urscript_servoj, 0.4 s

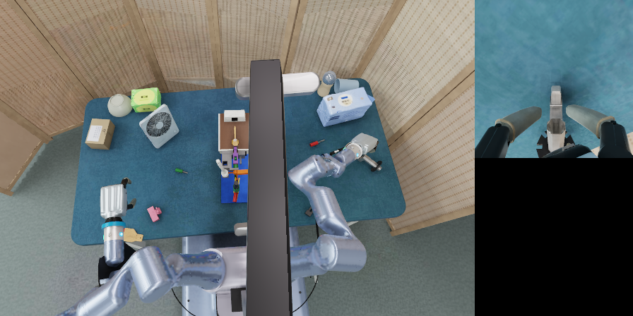R joints 86 -105 -74 -63 66 24 -10, 433 -528 51, -14 -14 -98, 74 -67 -1, 25, tips 3 75 131, 5 123 138, -7 87 84, -25 86 81, -44 91 80. L joints 33 -71 -39 -116 -75 -57 200, 280 380 215, 47 -23 -85, 88 14 45, 53, tips -1 58 138, 0 131 146, 11 83 87, 29 84 82, 48 90 80. Camera -38 22 1253, 37 -2 -93, -8 -100 -1
servoj([1.4937, -1.8364, -1.2913, -1.0980, 1.1553, 0.4134, -0.1661]) # right
rq_move(192) # right
set_thumb([0.003, 0.075, 0.131]) # right
set_index([0.005, 0.123, 0.138]) # right
set_middle([-0.007, 0.087, 0.084]) # right
set_ring([-0.025, 0.086, 0.081]) # right
set_little([-0.044, 0.091, 0.080]) # right
servoj([0.5771, -1.2358, -0.6737, -2.0281, -1.3082, -0.9969, 3.4879]) # left
rq_move(118) # left
set_thumb([-0.001, 0.058, 0.138]) # left
set_index([0.000, 0.131, 0.146]) # left
set_middle([0.011, 0.083, 0.087]) # left
set_ring([0.029, 0.084, 0.082]) # left
set_little([0.048, 0.090, 0.080]) # left

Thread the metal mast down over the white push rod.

servoj([1.4661, -1.8374, -1.2807, -1.0616, 1.1814, 0.4277, -0.2158]) # right
rq_move(175) # right
rq_move(101) # left
